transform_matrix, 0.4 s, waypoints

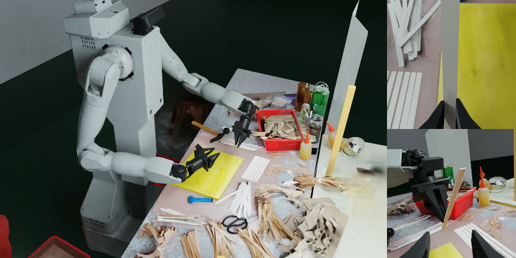R 483 -94 184, 56 81 18, 83 -54 -15, 40. L 554 61 132, -8 -76 -65, -99 11 0, 11. Camera 884 -1516 1327, -28 78 -56, 94 34 0
right matrix: 0.021 0.829 0.559 0.483 -0.230 -0.540 0.809 -0.094 0.973 -0.146 0.179 0.184; gripper: 0.040
left matrix: -0.072 -0.994 -0.078 0.554 -0.645 0.106 -0.756 0.061 0.760 -0.004 -0.649 0.132; gripper: 0.011

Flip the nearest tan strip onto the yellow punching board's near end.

right matrix: -0.037 0.969 0.244 0.503 -0.358 -0.241 0.902 -0.036 0.933 -0.054 0.356 0.202; gripper: 0.039
left matrix: -0.022 -0.995 -0.093 0.512 -0.226 0.096 -0.969 0.027 0.974 0.000 -0.227 0.163; gripper: 0.000
